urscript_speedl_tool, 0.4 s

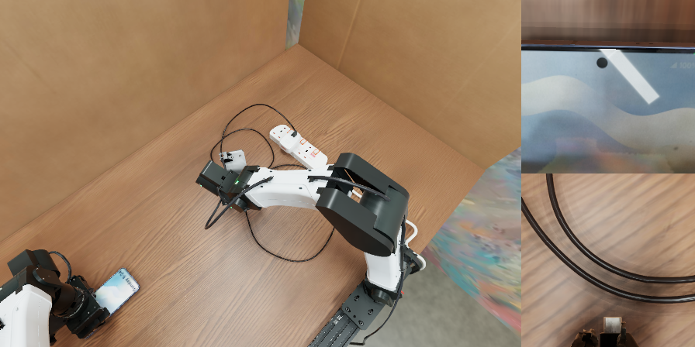R -58 726 340, -7 83 56, 97 -6 22, 10. L -396 753 21, -1 100 -8, -75 5 66, 75. Camera 773, 0 89 46, 100 0 0

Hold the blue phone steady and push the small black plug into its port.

speedl(in_tool([-0.069, -0.084, -0.060, 0.25, 0.01, -0.29]), a=5) # right
rq_move(255) # right
speedl(in_tool([0.004, 0.000, -0.029, -0.03, 0.01, 0.20]), a=5) # left
rq_move(64) # left
